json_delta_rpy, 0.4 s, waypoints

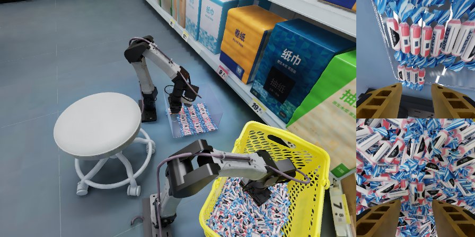R 362 -298 95, 16 0 -99, 36 -93 6, 42. L 134 260 44, -18 14 -97, 4 -99 -15, 39. Camera 38 -500 821, 11 65 -75, 99 -17 0

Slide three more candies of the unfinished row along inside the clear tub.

{"right": {"position": {"x": -4.2, "y": -3.9, "z": -4.9}, "rotation": {"roll": 0.3, "pitch": 0.6, "yaw": -0.3}, "grip": 0.46}, "left": {"position": {"x": -2.4, "y": 0.7, "z": -2.7}, "rotation": {"roll": 0.0, "pitch": 0.6, "yaw": 0.2}, "grip": 0.39}}
